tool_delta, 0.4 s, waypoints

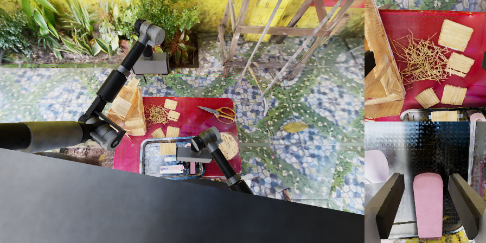R 49 859 173, 0 100 1, 100 0 -7, 33. L -135 687 520, 0 100 1, 100 0 1, 82. Base. Head 10 66. Camera 880, 0 91 41, 100 0 0

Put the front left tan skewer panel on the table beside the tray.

R500507448500499500540 L436502527500500480500 B500500500
